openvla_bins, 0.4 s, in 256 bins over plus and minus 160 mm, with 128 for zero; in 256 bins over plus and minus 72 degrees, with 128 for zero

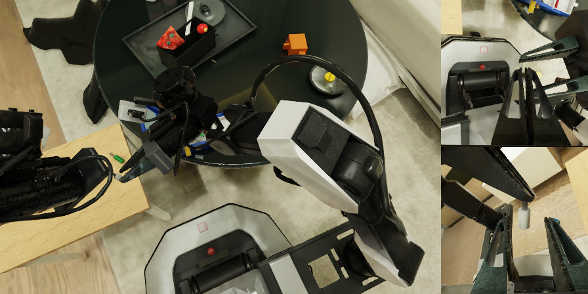R -172 50 489, -78 62 -5, -35 -37 86, 28. L -197 47 468, 29 -6 96, 75 -61 -27, 4. Camera 742, 0 -34 -94

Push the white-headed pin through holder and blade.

127 129 128 128 127 128 70 128 128 128 128 128 128 0
